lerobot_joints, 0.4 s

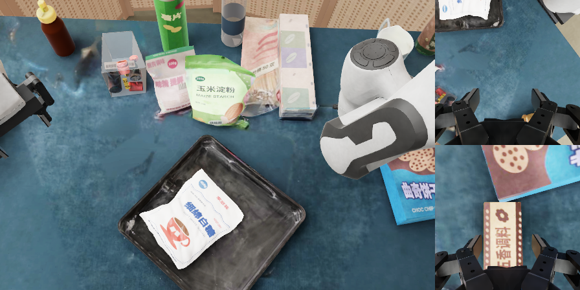R joints -5 14 0 -148 -34 158 78, 423 -296 35, -2 -21 -98, -99 10 0, 68. L joints 1 -45 9 -160 7 115 92, 300 308 282, -1 1 -100, -74 68 1, 70. Camera 41 -11 853, 41 2 -91, 5 -100 0
{"right_j1.pos": -5.1, "right_j2.pos": 13.6, "right_j3.pos": -0.3, "right_j4.pos": -148.3, "right_j5.pos": -34.4, "right_j6.pos": 158.2, "right_j7.pos": 78.2, "right_grip.pos": 80, "left_j1.pos": 1.3, "left_j2.pos": -45.3, "left_j3.pos": 9.0, "left_j4.pos": -160.0, "left_j5.pos": 7.3, "left_j6.pos": 114.7, "left_j7.pos": 92.0, "left_grip.pos": 83}

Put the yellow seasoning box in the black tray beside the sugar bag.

{"right_j1.pos": -4.7, "right_j2.pos": 15.8, "right_j3.pos": -0.9, "right_j4.pos": -146.8, "right_j5.pos": -34.6, "right_j6.pos": 158.7, "right_j7.pos": 78.3, "right_grip.pos": 80, "left_j1.pos": 1.3, "left_j2.pos": -45.3, "left_j3.pos": 9.0, "left_j4.pos": -160.0, "left_j5.pos": 7.3, "left_j6.pos": 114.7, "left_j7.pos": 92.0, "left_grip.pos": 82}
